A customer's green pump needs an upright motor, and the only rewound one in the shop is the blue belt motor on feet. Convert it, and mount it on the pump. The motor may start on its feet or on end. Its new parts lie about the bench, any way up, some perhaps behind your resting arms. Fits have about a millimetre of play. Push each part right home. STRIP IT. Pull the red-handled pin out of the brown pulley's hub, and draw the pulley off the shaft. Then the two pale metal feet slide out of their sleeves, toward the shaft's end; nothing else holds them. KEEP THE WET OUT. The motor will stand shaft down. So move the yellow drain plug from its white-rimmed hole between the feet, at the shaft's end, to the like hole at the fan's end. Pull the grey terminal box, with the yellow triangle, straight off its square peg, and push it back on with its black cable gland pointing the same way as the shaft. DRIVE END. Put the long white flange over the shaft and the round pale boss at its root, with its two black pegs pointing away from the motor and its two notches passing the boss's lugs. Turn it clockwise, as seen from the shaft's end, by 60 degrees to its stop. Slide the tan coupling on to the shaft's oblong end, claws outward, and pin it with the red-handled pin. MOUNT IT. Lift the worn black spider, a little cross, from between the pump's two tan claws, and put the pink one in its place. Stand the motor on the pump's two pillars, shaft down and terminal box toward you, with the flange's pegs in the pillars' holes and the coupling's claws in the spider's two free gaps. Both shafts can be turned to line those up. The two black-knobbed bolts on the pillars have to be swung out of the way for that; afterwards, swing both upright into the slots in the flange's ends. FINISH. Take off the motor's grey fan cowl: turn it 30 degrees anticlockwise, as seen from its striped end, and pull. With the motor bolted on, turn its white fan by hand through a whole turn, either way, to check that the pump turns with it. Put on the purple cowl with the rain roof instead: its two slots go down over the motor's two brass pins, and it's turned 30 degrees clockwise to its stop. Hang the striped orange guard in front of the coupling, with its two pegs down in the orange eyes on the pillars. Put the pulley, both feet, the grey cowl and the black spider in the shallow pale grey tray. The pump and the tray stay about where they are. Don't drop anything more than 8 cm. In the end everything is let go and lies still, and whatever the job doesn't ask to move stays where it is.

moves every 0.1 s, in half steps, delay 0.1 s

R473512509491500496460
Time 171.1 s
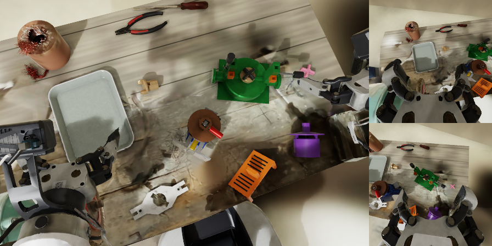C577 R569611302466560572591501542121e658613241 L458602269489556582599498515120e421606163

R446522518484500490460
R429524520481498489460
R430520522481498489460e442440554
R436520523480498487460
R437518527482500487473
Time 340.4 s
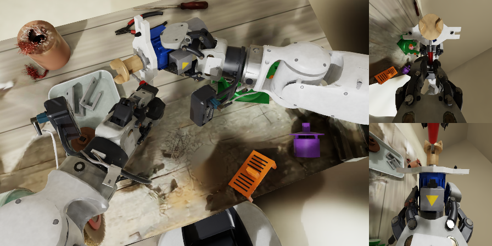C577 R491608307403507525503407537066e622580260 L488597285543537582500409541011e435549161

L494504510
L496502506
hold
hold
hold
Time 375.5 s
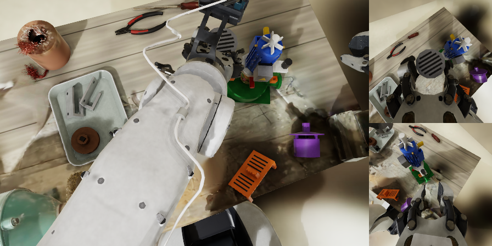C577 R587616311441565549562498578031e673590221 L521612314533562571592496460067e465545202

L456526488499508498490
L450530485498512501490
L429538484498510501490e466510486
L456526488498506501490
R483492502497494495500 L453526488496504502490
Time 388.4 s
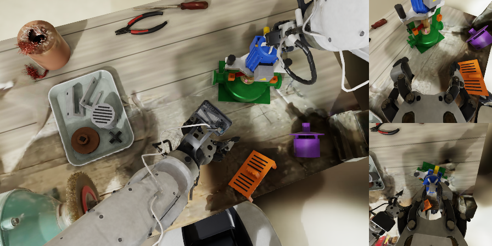C577 R548614317492592538596497527026e618551245 L528647283559548565575498434094e449560203

R502496499501460502500
R500498500501462502500
R500496500500462500500
R499496503500460500500
R499496503501460502500
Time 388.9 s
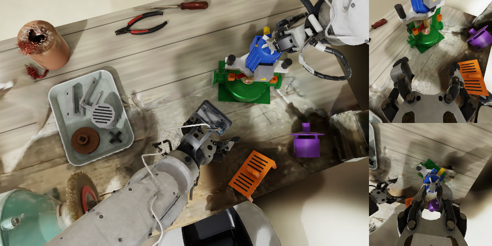C577 R549614316479592532579497561026e624553245 L528647283559548565575498434094e449560203

R499498503501462502500
R499498503501462502500e512524514
R499498503499460503500e508526516
R497496504499460503500
R497498504500462500500
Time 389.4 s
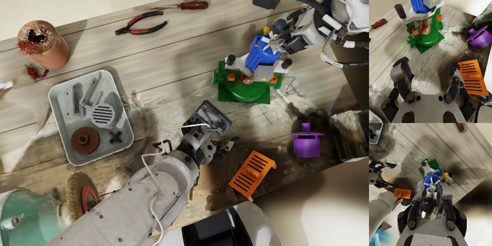C577 R549614315468592522551498586026e626558248 L528647283559548565575498434094e449560203

R497498504500462500500
R497498504501460502500
R497498504501462502500
R497498504501462502500
R496498502501478502474
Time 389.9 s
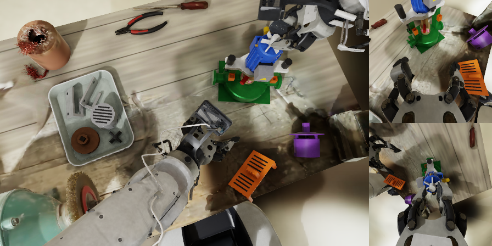C577 R549614315463592509517497599026e624562252 L528647283559548565575498434094e449560203

R497498504500496500474
R497496499500500500484
R497498499500500500484
R497498499501500502484
R498496501501516502490
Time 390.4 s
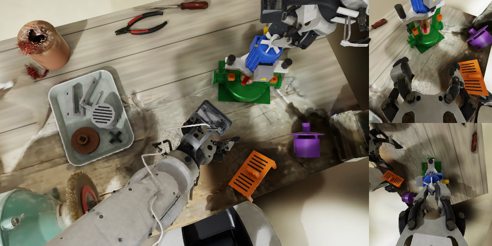C577 R549614316462592507511497599017e623563252 L528647283559548565575498434094e449560203

R498496501500534500490
R497498499500538500490
R497498499501538502490
R499498498501538502490
R499496498500538500490
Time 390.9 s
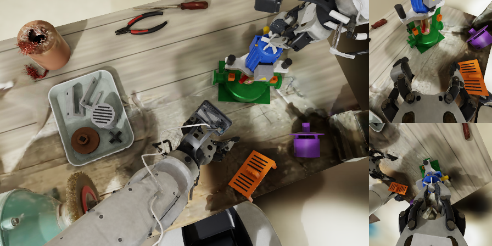C577 R549614316466592518542498591017e625560250 L528647283559548565575498434094e449560203

R499496498500538500490
R499498498502538499490
R499498498502538499490
R499496498502538499490
R499496498500540500490
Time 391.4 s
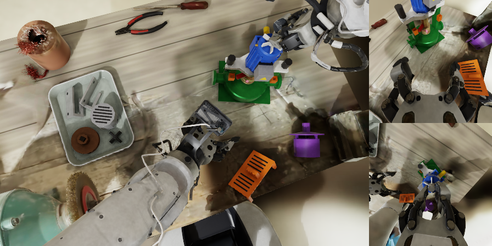C577 R549614317474592529572498570017e626556247 L528647283559548565575498434094e449560203

R499498498500540500490
R499498498502538499490
R499498498502538499490
R499496498500538500490e484500504
R498496501500538500490e480500505
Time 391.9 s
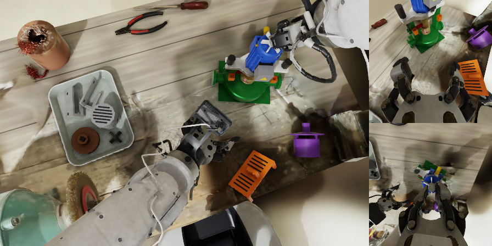C577 R549614317487592537592498539017e622553246 L528647283559548565575498434094e449560203

R496498500500540500490
R496498502502540499490
R496498502503522501490
R496498502
hold
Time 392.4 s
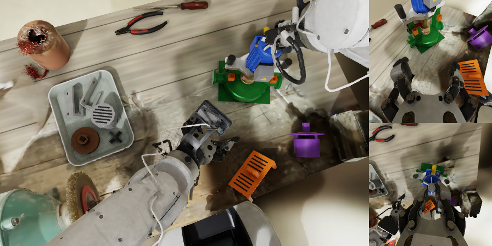C577 R549614317498592539599497511017e617553247 L528647283559548565575498434094e449560203

hold
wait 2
R498498501500500500514
R500498500500500500510
R500498500500500500508
hold
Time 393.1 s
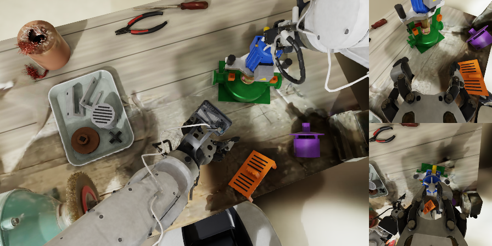C577 R549614317498592539599497511026e618553247 L528647283559548565575498434094e449560203

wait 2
R500498500500482500500
R498498501500466500500
R503498501500462500500
R503498501500460500500
R504498500500460500500
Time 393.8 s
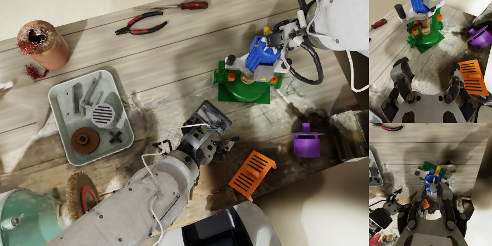C577 R548614317489592537594498535026e621554247 L528647283559548565575498434094e449560203

R504498500500462500500
R503498501500462500500
R502500504500462500500
R502500504501462502500
R502500504501462502500
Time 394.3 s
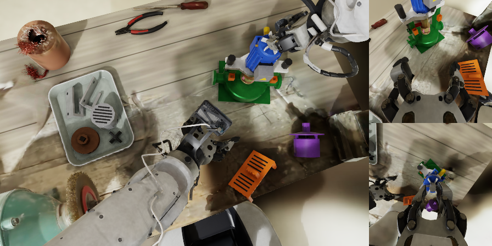C577 R548614316476592530575498567026e625556247 L528647283559548565575498434094e449560203

R502498504500462500500
R501498502500460500500
R499500503500460500500
R502500504500462500500
R500500504500462500500
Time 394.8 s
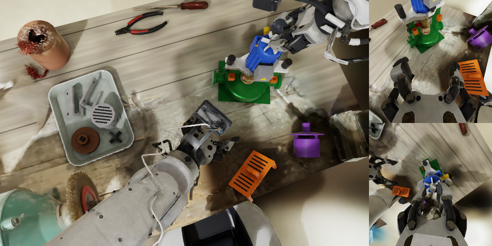C577 R549614315467592519545498589026e626560250 L528647283559548565575498434094e449560203

R499500503501462502500
R499500503501462502500
R499500503500462500500
R497500504500478500474
R497500504500496500474
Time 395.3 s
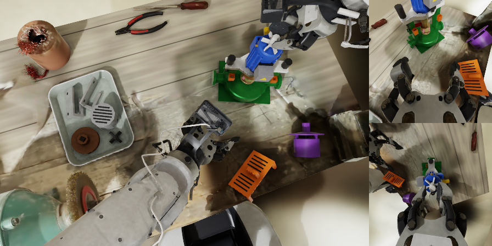C577 R549614315462592507512498599022e623563253 L528647283559548565575498434094e449560203

R498500501500500500484
R498500501500500500484
R498500501500500500484
R501500502500518500490
R501500502500534500490
R500500500502538499490
R502500499502538499490
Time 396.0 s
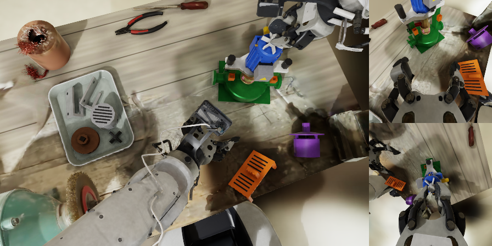C577 R549614316463592512527498596017e624562252 L528647283559548565575498434094e449560203

R502500499500538500490
R502500499500540500490
R502500499502540499490
R501500497502538499490
R502500499500538500490
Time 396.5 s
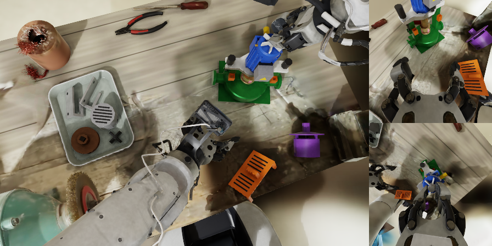C577 R549614316470592525561498579017e626558249 L528647283559548565575498434094e449560203

R502500499500540500490
R501500497502540499490
R501500497502538499490
R501500497499538498490
R502500499499540498490
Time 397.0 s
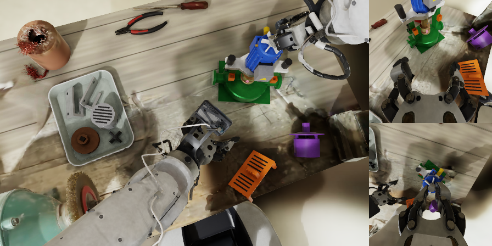C577 R549614317481592534585498552017e625555247 L528647283559548565575498434094e449560203

R500500500500540500490
R499500498500538500490
R499500498502538499490
R499500498500540500490
R500500500500522500490
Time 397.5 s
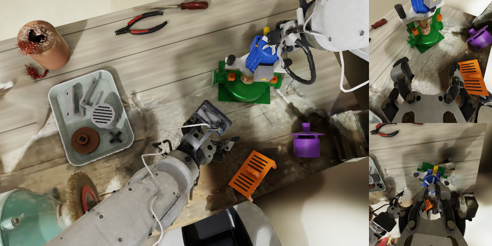C577 R549614317495592539599498517017e619553247 L528647283559548565575498434094e449560203

hold
hold
hold
R500500500500500500514
R500500500500500500510
R500500500500500500508
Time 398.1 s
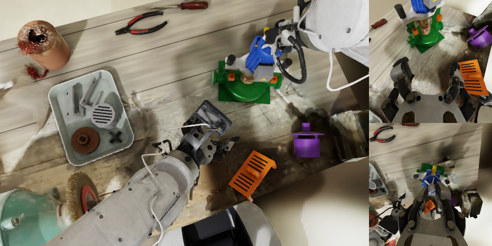C577 R549614317498592539599498511022e618553247 L528647283559548565575498434094e449560203

hold
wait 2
R500500500500484500500
R497500499500466500500
R504498500500460500500
R504498500500460500500
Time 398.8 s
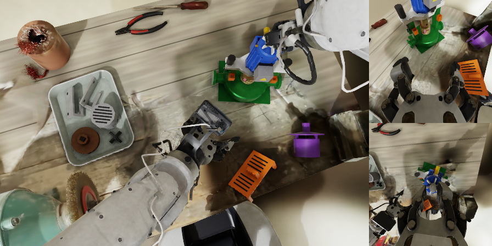C577 R548614317491592538596498528027e620553247 L528647283559548565575498434094e449560203

R504498500500462500500
R503498501500462500500
R504500503500462500500
R504500503500462500500
R503500501500462500500
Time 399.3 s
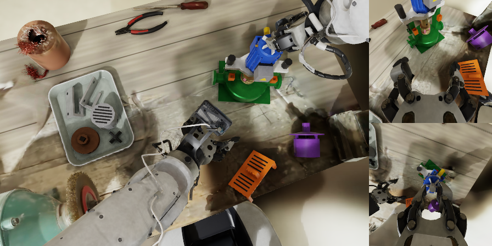C577 R548614316478592532579498561027e625556247 L528647283559548565575498434094e449560203

R503500501500462500500
R504500503500462500500
R504500503500462500500
R502500504500462500500
R502500504500462500500
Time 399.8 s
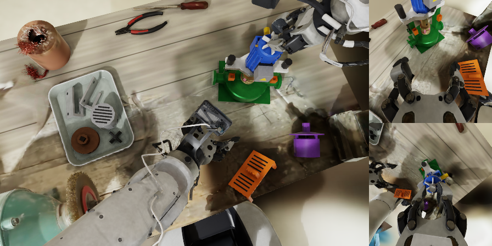C577 R548614316468592522552498586027e626559249 L528647283559548565575498434094e449560203

R502500504500462500500
R501500502500460500500
R501500502500460500500
R499500503500462500500
R499500503500480500474
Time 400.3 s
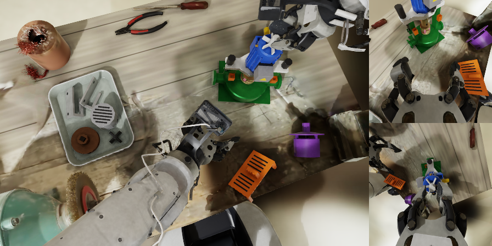C577 R549614315462592508516498599027e624563252 L528647283559548565575498434094e449560203

R499500503500496500474
R501500502500500500485
R501500502500500500485
R501500502500500500485
R501500502500518500490
R501500502500534500490
R502500499502538499490
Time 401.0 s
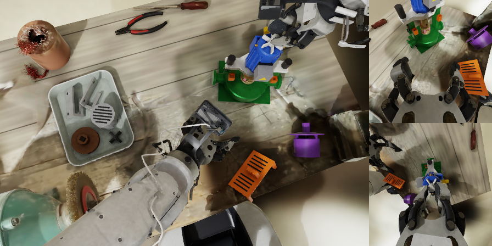C577 R549614316462592509520498598016e623563253 L528647283559548565575498434094e449560203

R502500499502538499490
R502500499502540499490
R502500499500540500490
R502500499500538500490
R502500499500538500490
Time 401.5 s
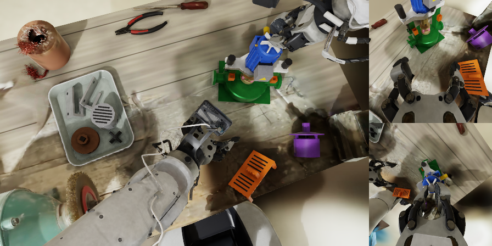C577 R549614316468592523555498584016e626559249 L528647283559548565575498434094e449560203

R502500499502540499490
R501500497502540499490
R501500497499538498490
R502500499499538498490
R502500499500540500490
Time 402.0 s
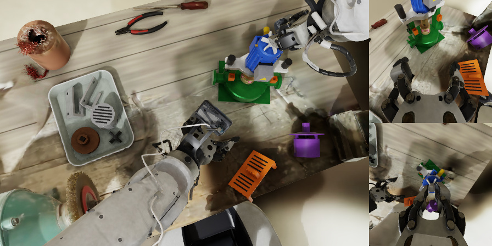C577 R549614317479592533581498558016e625556247 L528647283559548565575498434094e449560203

R501500497502540499490
R501500497501538497490
R501500497499538498490
R502500499500540500490
R502500499500540500490
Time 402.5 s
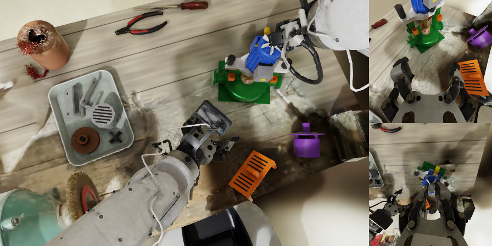C577 R549614317492592538597498524016e620553247 L528647283559548565575498434094e449560203

R500500500500522500490
hold
hold
hold
R500500500500500500514
R500500500500500500511
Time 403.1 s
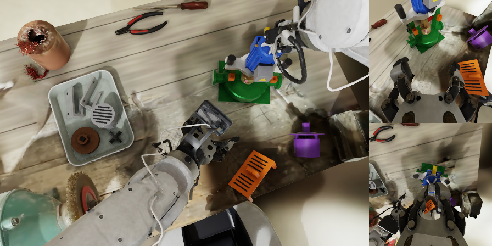C577 R549614317498592539599498511017e618553247 L528647283559548565575498434094e449560203

R500500500500500500509
hold
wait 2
R500498500500484500500
R498498501500466500500
R503498501500460500500
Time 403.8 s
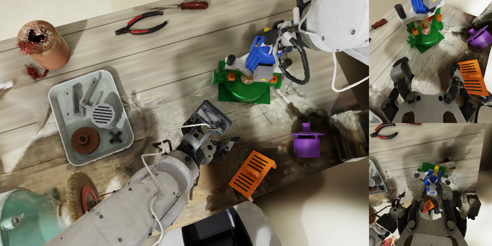C577 R548614317494592538598498520026e619553247 L528647283559548565575498434094e449560203

R504500500500462500500
R504500500500462500500
R504498500502460499500
R504498500502460499500
R504500500500462500500
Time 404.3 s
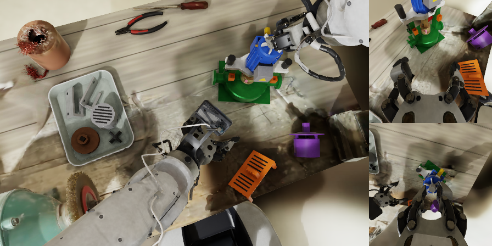C577 R548614316480592534584498555026e624555247 L528647283559548565575498434094e449560203

R503502501500462500500
R503502501500462500500
R503500501499462498500
R504500503500460500500
R502500504500460500500
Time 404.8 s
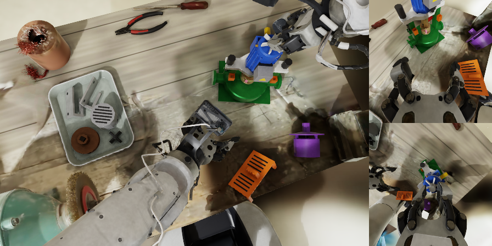C577 R548614316470592525558497582026e627558248 L528647283559548565575498434094e449560203

R504502503500462500500
R502500504500462500500
R501502502500462500500
R501502502500462500500
R501502502499460498500
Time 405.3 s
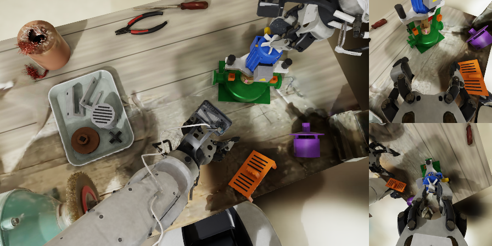C577 R549614315462592512524497597026e625562251 L528647283559548565575498434094e449560203

R499500503500478500474
R497502504500496500474
R500500500500500500484
R500500500500500500484
R500500500500500500484
R501500502500518500490
R501500502500534500490
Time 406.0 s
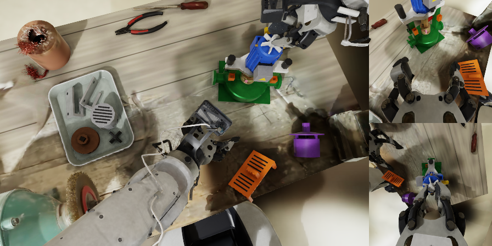C577 R549614316462592508514498599017e623563253 L528647283559548565575498434095e449560203

R502500499500538500490
R501500497500538500490
R501500497501538497490
R501500497501538497490
R503500496500538500490
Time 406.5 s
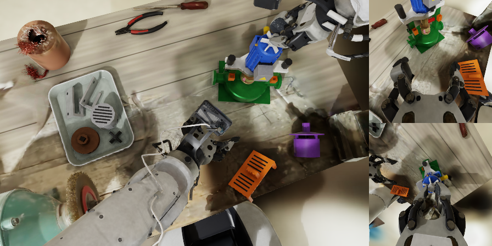C577 R549614317467592520548498588017e626560250 L528647283559548565575498434095e449560203

R503500496500540500490
R501500497499540498490
R501500497501538497490
R501500497502538499490
R501500497500538500490
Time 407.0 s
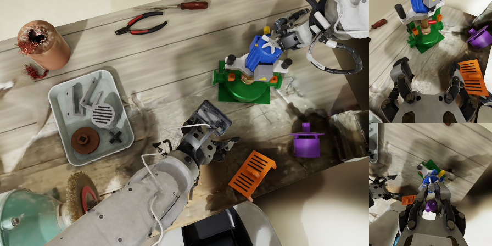C577 R549614317476592531577498564017e626556247 L528647283559548565575498434095e449560203

R501500497499538498490
R501500497499538498490
R501500497501538497490
R501500497502538499490
R501500497500540500490
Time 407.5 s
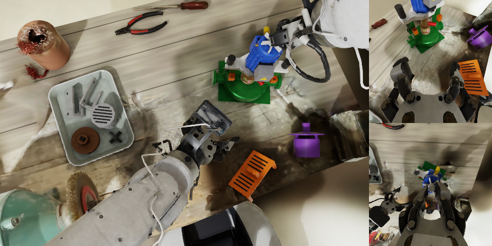C577 R549614317489592538595498532017e621554247 L528647283559548565575498434095e449560203

R499500498500540500490
R497500499499522498490
hold
hold
hold
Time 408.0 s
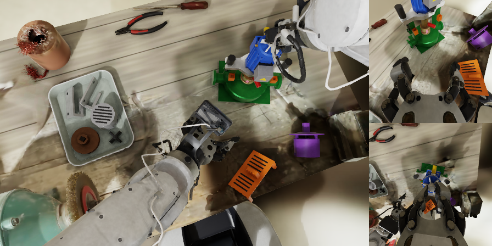C577 R549614317498592539599497511017e617553247 L528647283559548565575498434095e449560203

hold
R500500500500500500514
R500500500500500500510
R500500500500500500508
hold
hold
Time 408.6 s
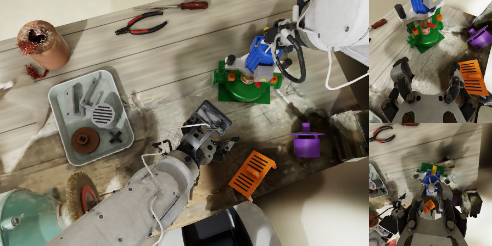C577 R549614317498592539599497511026e617553247 L528647283559548565575498434095e449560203

hold
R500500500500484500500
R500500500500468500500
R504500500500464500500
R504498500500464500500
R503498501500466500500
R503498501503466501500
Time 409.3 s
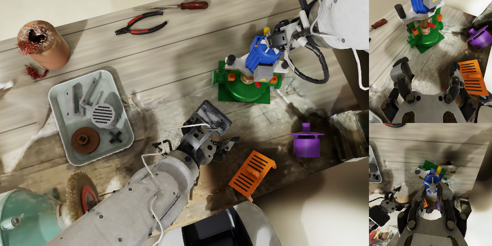C577 R548614316487592536592498539026e622554247 L528647283559548565575498434095e449560203

R504500503503464501500
R503500501500464500500
R503500501498466501500
R501500502500466500500
R504502503500466500500
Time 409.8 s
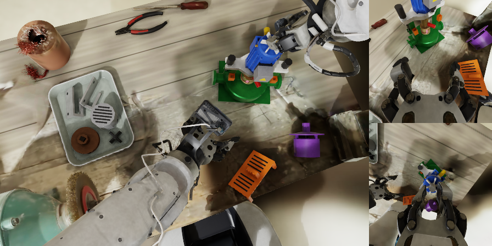C577 R548614316475592530574498568026e626556247 L528647283559548565575498434095e449560203

R501502502500464500500
R504500503500480500474
R502500504500496500474
R501500502500500500485
R501500502500500500484
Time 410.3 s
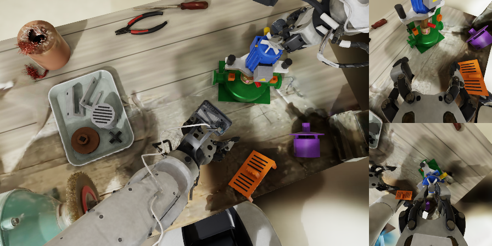C577 R549614316470592525559498580017e627558248 L528647283559548565575498434095e449560203

R501500502501500502484
R501500502501516502490
R501500502500532500490
R500500500500536500490
R502500499502536499490
R502500499502536499490
R500500500501536497490e490498503
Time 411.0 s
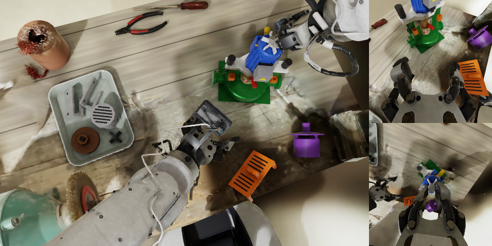C577 R549614317478592532580498560017e626556247 L528647283559548565575498434095e449560203

R500500500500536500490e488500504
R499500498500534500490
R499500498500534500490
R499500498500536500490
R499500498500536500490
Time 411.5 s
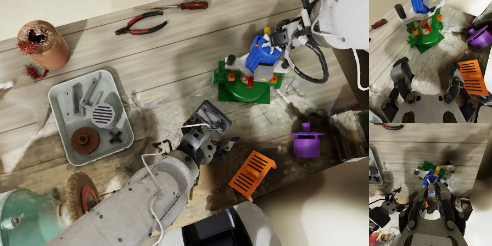C577 R549614317490592538595498530017e622555247 L528647283559548565575498434095e449560203

R499500498500536500490
R497500499500520500490
hold
R500500500500500500514
R500500500500500500512
